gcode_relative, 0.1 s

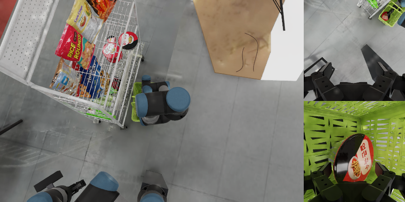R 217 -352 -797, -14 69 -71, -14 69 71, 85. L 330 246 296, 0 0 -100, -68 -74 0, 85. Camera 61 18 1297, 5 -20 -98, -97 -25 0

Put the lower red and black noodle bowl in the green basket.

T1 G91 G1 X-0.5 Y1.3 Z-0.2 A0.3 B0.0 C0.0 S85.0
